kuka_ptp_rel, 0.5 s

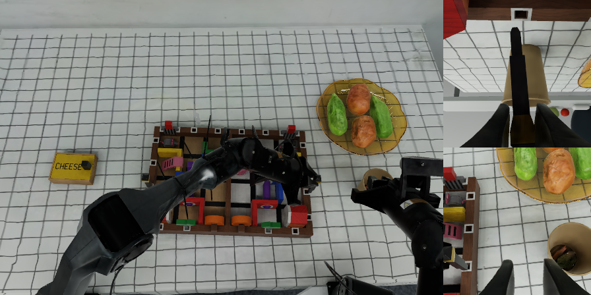R joints -19 42 -43 12 55 -16, 205 -324 239, 66 -7 -75, -10 -99 0, 18. L joints -52 125 -102 -53 39 -107, 250 -227 134, -4 -77 -64, 100 -6 0, 15. Camera 0 -2 866, 42 -3 -91, -4 -100 2

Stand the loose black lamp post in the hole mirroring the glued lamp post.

R: GRIP(18.7)
L: PTP_REL {A1 -0.59, A2 -0.99, A3 2.41, A4 -0.83, A5 -3.05, A6 3.85}
L: GRIP(0.0)
